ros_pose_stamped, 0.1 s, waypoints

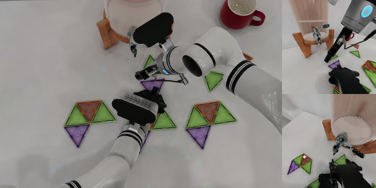R 475 -43 42, 27 25 -93, 50 -86 -9, 59. L 418 -51 16, 70 -38 -61, -48 -88 -1, 0. Camera 169 14 928, 26 -3 -97, -11 -99 0
right_pose: {position: {x: 0.4747, y: -0.0427, z: 0.0422}, orientation: {x: -0.951, y: -0.247, z: -0.164, w: 0.091}}
right_gripper: {position: 0.0592}
left_pose: {position: {x: 0.4176, y: -0.0509, z: 0.0163}, orientation: {x: 0.869, y: -0.224, z: 0.429, w: 0.106}}
left_gripper: {position: 0.0000}

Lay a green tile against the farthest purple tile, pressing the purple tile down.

right_pose: {position: {x: 0.4751, y: -0.0424, z: 0.0411}, orientation: {x: -0.951, y: -0.246, z: -0.164, w: 0.091}}
right_gripper: {position: 0.0526}
left_pose: {position: {x: 0.4158, y: -0.0492, z: 0.0130}, orientation: {x: 0.872, y: -0.220, z: 0.425, w: 0.106}}
